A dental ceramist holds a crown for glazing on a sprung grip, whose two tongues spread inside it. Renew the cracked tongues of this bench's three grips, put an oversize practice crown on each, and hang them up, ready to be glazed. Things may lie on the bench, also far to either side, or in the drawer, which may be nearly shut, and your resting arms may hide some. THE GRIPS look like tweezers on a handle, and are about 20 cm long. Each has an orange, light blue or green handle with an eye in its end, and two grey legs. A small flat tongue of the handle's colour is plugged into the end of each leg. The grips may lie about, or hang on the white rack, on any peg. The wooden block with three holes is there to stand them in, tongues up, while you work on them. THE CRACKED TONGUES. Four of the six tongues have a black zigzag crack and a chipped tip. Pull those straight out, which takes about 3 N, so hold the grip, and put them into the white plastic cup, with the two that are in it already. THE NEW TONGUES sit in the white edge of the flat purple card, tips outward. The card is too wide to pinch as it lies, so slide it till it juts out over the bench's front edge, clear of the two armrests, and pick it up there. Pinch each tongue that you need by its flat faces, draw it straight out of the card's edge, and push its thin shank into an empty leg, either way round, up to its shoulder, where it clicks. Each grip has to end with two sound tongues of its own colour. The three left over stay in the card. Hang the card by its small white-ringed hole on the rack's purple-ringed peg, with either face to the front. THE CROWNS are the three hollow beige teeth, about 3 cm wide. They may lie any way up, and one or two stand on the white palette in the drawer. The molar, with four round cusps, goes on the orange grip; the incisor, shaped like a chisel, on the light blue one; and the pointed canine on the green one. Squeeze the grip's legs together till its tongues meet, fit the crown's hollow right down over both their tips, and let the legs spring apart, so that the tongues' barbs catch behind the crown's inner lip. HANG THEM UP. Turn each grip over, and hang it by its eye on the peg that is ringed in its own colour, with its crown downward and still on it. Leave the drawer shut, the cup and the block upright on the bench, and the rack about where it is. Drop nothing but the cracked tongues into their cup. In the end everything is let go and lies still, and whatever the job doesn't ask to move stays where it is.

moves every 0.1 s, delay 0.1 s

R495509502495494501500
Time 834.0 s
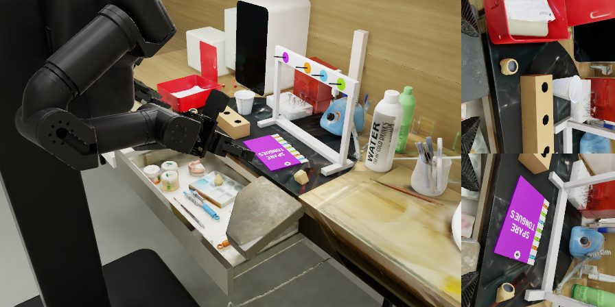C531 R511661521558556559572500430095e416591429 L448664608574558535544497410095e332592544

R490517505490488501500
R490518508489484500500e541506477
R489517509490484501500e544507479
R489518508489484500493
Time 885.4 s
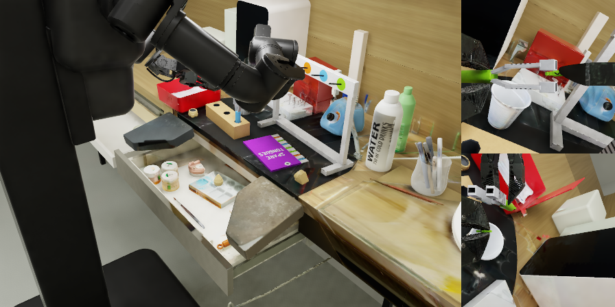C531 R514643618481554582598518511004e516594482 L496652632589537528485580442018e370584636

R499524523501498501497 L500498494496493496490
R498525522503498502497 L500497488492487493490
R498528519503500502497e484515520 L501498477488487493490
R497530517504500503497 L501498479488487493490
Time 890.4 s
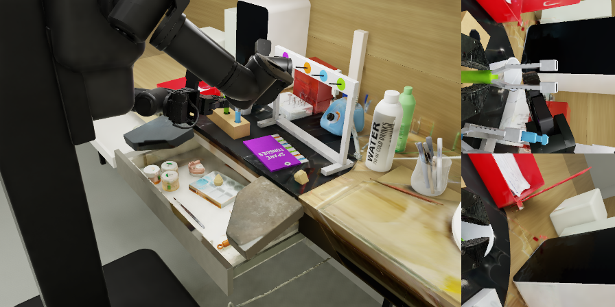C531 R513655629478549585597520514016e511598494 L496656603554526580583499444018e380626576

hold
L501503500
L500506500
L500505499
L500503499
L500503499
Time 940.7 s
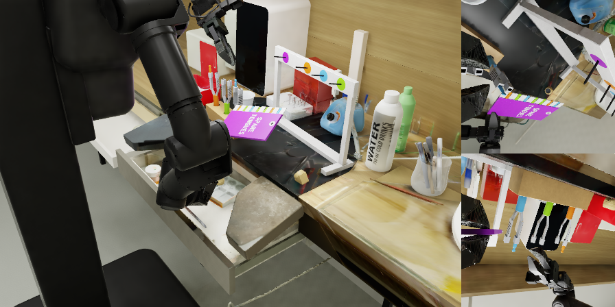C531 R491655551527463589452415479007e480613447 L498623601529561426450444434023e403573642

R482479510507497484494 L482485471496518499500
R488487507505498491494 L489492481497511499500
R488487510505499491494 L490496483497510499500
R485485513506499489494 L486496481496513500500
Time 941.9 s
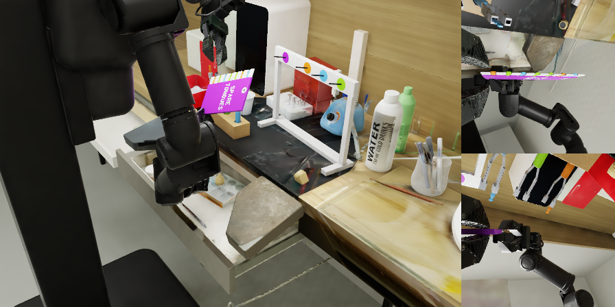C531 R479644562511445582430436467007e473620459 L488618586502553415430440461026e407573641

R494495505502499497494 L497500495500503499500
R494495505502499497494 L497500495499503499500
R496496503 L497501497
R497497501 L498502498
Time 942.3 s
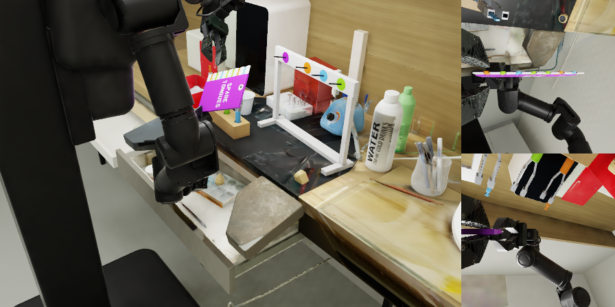C531 R478643564509443582429439465007e472621461 L487618585500552415428441464026e408573641

R499498500 L499502499
L499502499
L499502499
L499502499
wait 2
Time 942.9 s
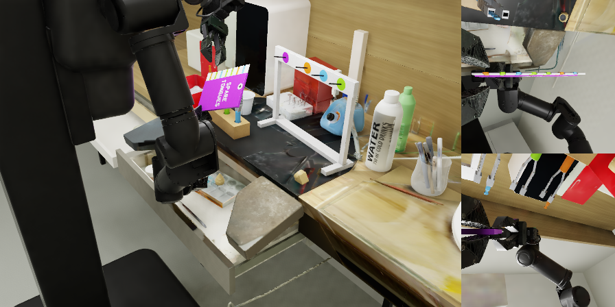C531 R478642564509443581429439465007e472621461 L487618584499552415428440464026e408573641

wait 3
L499507495
L498512491500501501500
L497512491
L498509493500500501487
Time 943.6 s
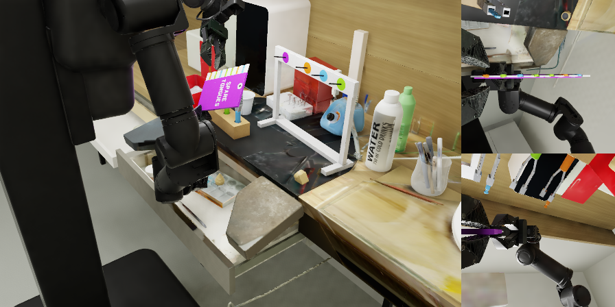C531 R477642564508442581428440465007e472621461 L486622582498552415428440465026e408574640

L497507494500500500487
L497506493500500500490
L498505494
L498504496
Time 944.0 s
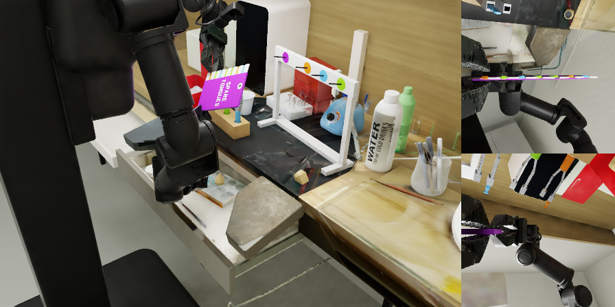C531 R477642564508442581428440465007e472621461 L485625579498553415428440464014e408576640

L498503496
L498503495
L499502497499500500495
L499500500499500500495
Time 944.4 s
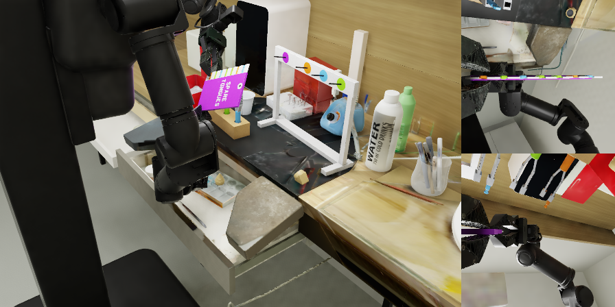C531 R477642564508442581428440465007e472621461 L484626577498553415428440465013e407577639

hold
hold
hold
hold
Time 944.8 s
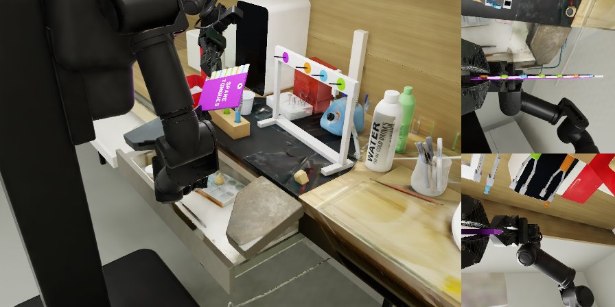C531 R477642564508442581428440465007e472621461 L484626578498552415428440465008e407577639

hold
L501499500500500500492
L501499500500500500493
hold
hold
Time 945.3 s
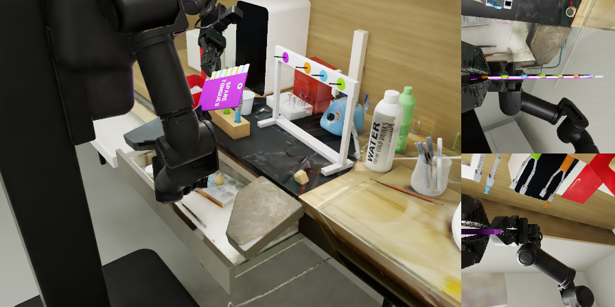C531 R477642564508442581428440465007e473621461 L484626578498552415429439465004e407577639

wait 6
L501496504
L503493507
L505489512
R499503498 L507486516
R499505497 L510482521
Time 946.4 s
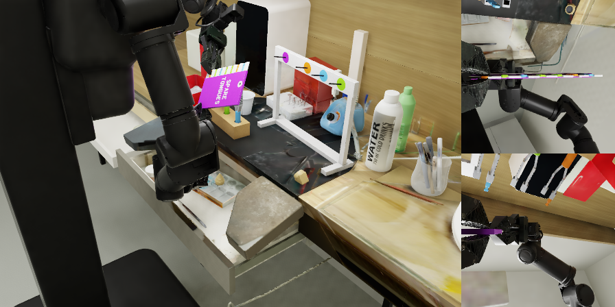C531 R477639565508440580428441463007e473621462 L484623579495551414429438468004e408575640

R499508495 L512479526502497498497
R500512493497500500494 L512482531506494497497
R499514492496500500494 L511487535509491496497
R499504498 L501500526511490498497
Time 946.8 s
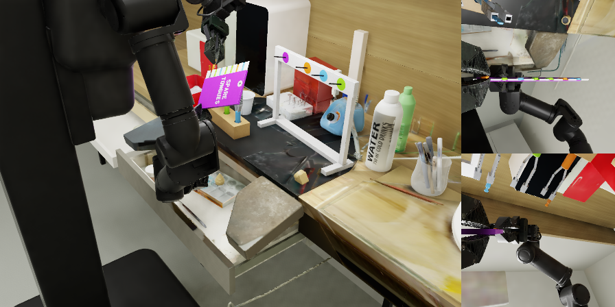C531 R477642564508442581428440464007e473621462 L488618589503557418430442458004e407571641

L497505526513489498497
L497504528515489497497
L497504527515489496497
L497504526515489496497
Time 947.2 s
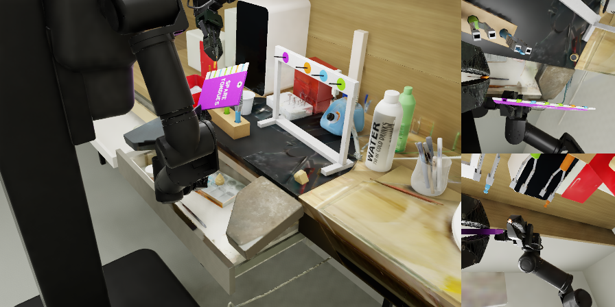C531 R477642564508442581428440464007e473621461 L488620600518572433437457436004e399568644

L497505525515489497497
L497505522514489498497
L498505521514489498497
L499506520515489499497
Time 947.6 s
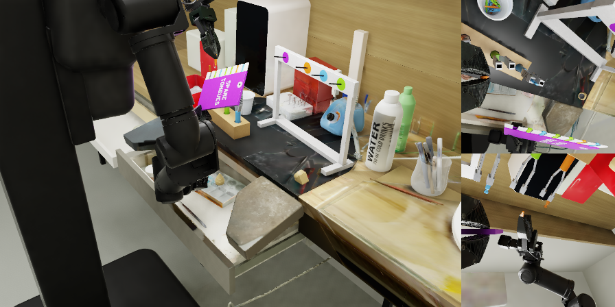C531 R477642564508442581428440465007e473621461 L488622612532585458450478416004e395568644

L499505517515489499497
L500506513513490500497
L500507510511491500497
L500505506507494500497
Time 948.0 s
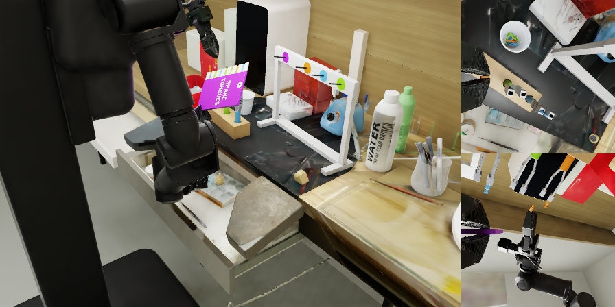C531 R477642564508442581428440465007e473621461 L488625618537591479462494408004e396569644

L499506505504497501497
L499509503
L498510501502499501497e497491502
L499509501e496489503
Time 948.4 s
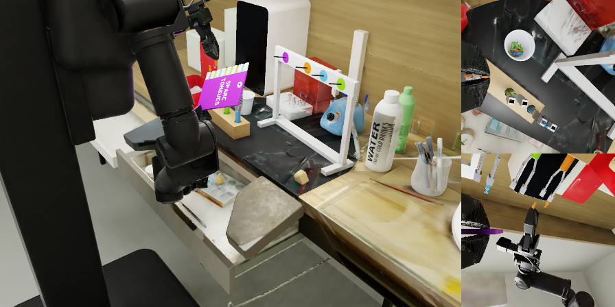C531 R477642564508442581428440465007e473621461 L488627618537591483464497407004e396568644

L497509504502498501497
L498509503502498501497
L498507500
L498505499e498494501
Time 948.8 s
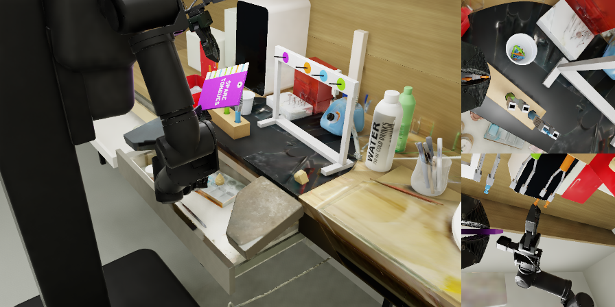C531 R477642564508442581428440465007e473621461 L489629620537592486466499406004e396566644

L497504499e497494502
L497502502
L498501500
L498502500
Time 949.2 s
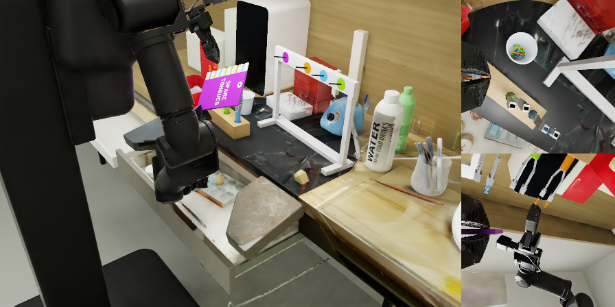C531 R477642564508442581428440465007e473621461 L488629619536592486466499406004e395565645

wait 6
L499503500
L499506500
L498507499
L499505498e496489502
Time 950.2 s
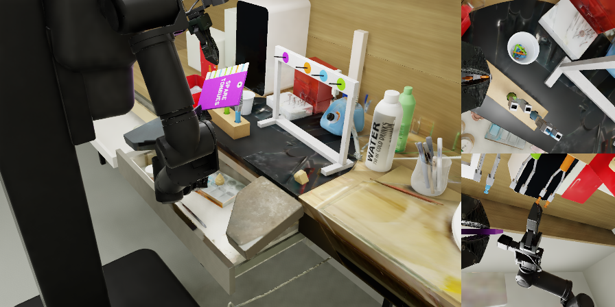C531 R477642564508442581428440465007e473621461 L488631620537592486466499406004e395565645

L499503499e496486503
L499501503
L500501501
L501502500
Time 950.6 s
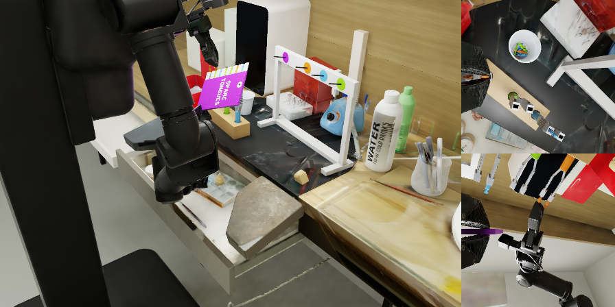C531 R477642564508442581428440465007e473621461 L487633619536592486466498406004e394562645

L501502500
L500503499e498491501
L500504499e498490501
L499501502
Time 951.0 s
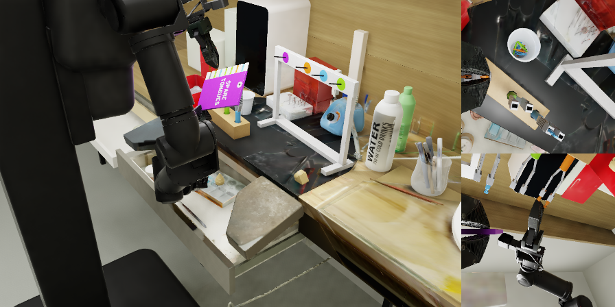C531 R477642564508442581428440465007e473621461 L488634619536592485466498406004e394561645

hold
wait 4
L501502499
L501506499
L501507499
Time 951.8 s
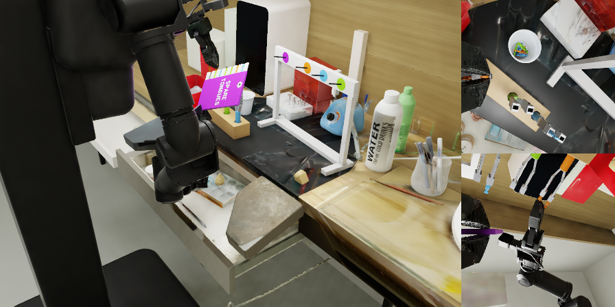C531 R477642564508442581428440465007e473621461 L488634619537592486466499406004e393560645

L499507499
L496507499
L495507499e497496501
L497504500e498496501
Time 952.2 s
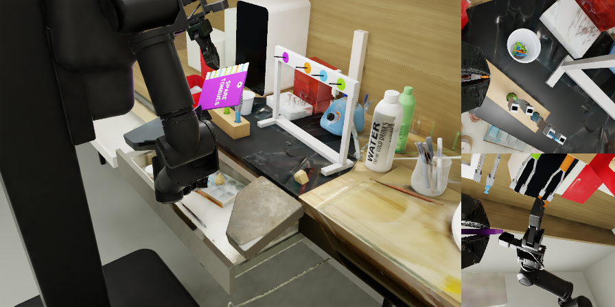C531 R477642564508442581428440465007e473621461 L488636619537592486466499406004e393560645

L497503500
L497503500
L497503500
L497503500
L498502500
L498502500
L498502500
L498502500
L498502500
L498502500
L498502500
L498502500500501500514
L498502500500501500513
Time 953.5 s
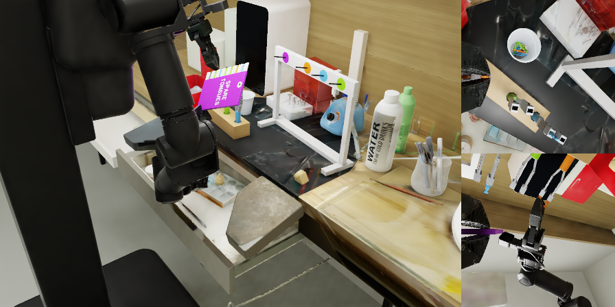C531 R477642564508442581428440465007e473621461 L488636619537592486466499406005e393560646

L499502500500500501511
L502498500500500500505
L502498500
L502498500
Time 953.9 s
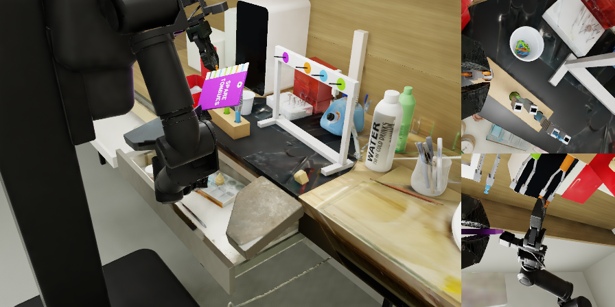C531 R477642564508442581428440465007e473621461 L487637619536592485466498406016e393560646

L502498501
L501499500
L502483500
L502469499
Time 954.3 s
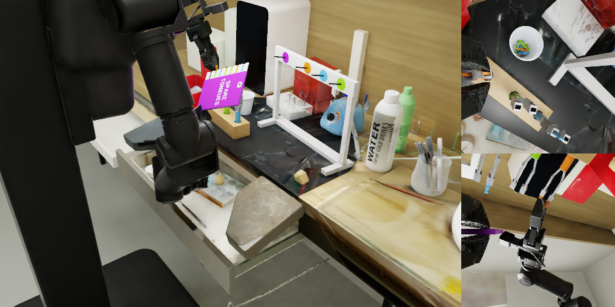C531 R477642564508442581428440465007e473621461 L487633619535592485466498406016e394558646

L506469496497503500500
L505480491495506502500
L503487485493508504500
L503489479490511505500
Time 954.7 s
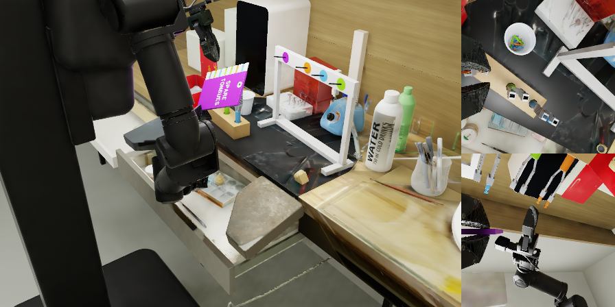C531 R477642564508442581428440465007e473621461 L488625613530592473457488411016e398554646

L503492478489512505500e515486498
L503493477488512505500e516486498
L501493479489512505506
L502493478489512505506
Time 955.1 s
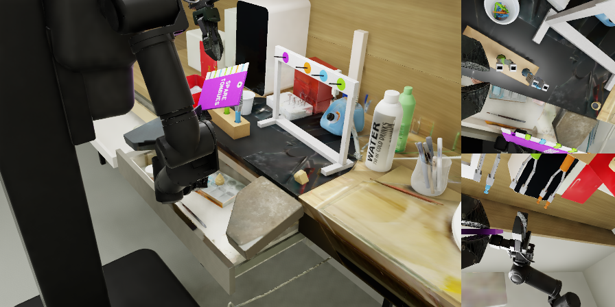C531 R477642564508442581428440465007e473621461 L489621603517586452443469424019e404551645

L502493477488512505507
L502493478487511505500
L502494478487511504505
L502494478487511504500
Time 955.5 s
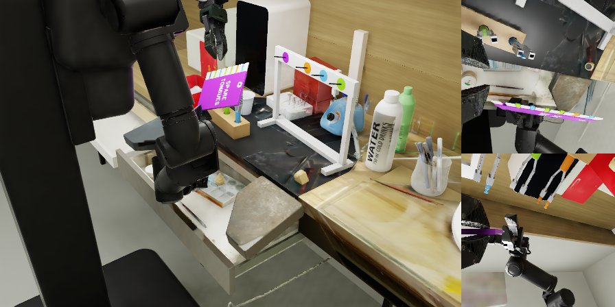C531 R477642564508442581428440465007e473621461 L490617593503576435433453442025e412551643

L502494477487511504500
L502495477487511504500
L501499480489508503500
L500503483492506502500
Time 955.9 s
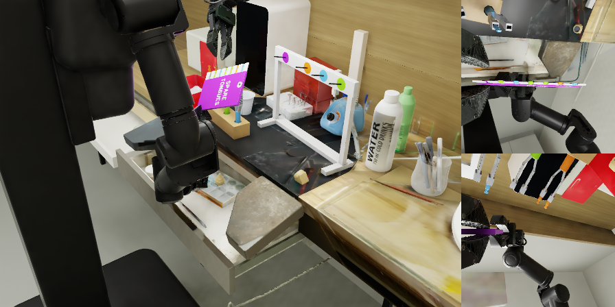C531 R477642564508442581428440465007e473621461 L491614585490564423428442461026e418553640

L496510483495503502500
L494515483498502502500
L494511487
L495509489499500501487e499511499
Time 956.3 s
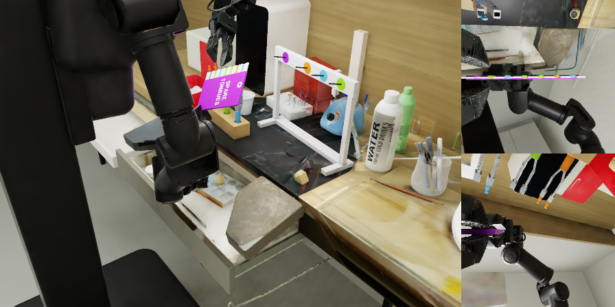C531 R477642564508442581428440465007e473621461 L490618580488561422428440465026e420556640

L496510490499500500487e498511500
L496509491499500500490
L497507493
L497506494
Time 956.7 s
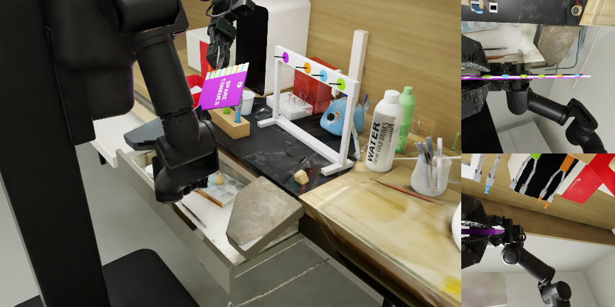C531 R477642564508442581428440465007e473621461 L489621577488561422428440465014e420559639

L497506494
L497505494
L497505494
L497504495
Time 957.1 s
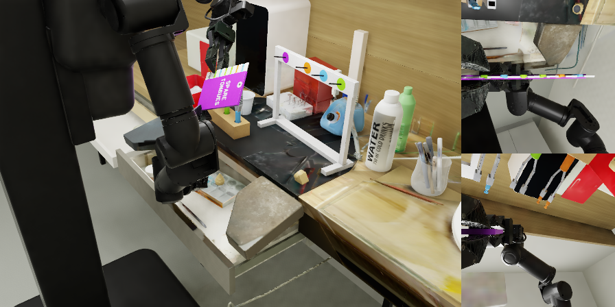C531 R477642564508442581428440465007e473621461 L488623575488561422428440465014e420560639

L498502497500500501494
L499500499500500501494
hold
hold
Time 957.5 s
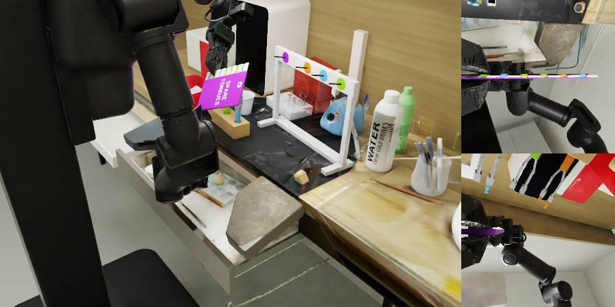C531 R477642564508442581428440465007e473621461 L487624574488561422428440464007e420560639

hold
hold
hold
L500500500500500500494
L500500500500500500494
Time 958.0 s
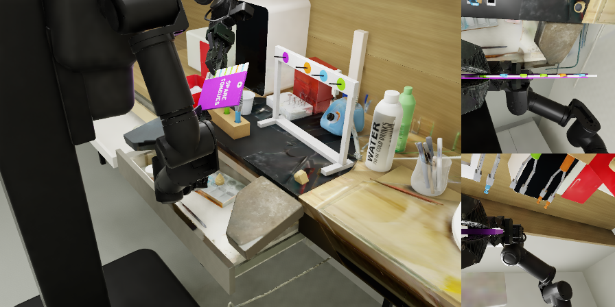C531 R477642564508442581428440465007e473621461 L487624574488561422429440464004e420560639

hold
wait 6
L501497503
L502493506
L505489511
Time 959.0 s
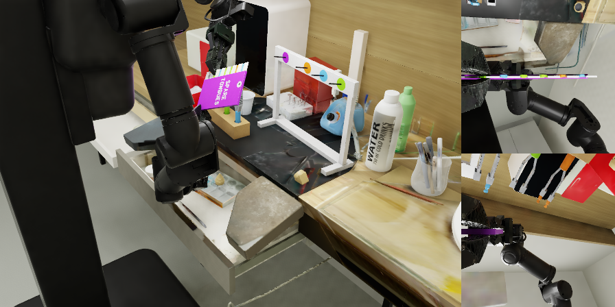C531 R477641564508442581428440464007e473621461 L487623574487560421429439465004e420560639

R501502499 L508485516
R501505498 L510481522
R501508496 L513478526501498498497
R500505497 L511487521506496497497
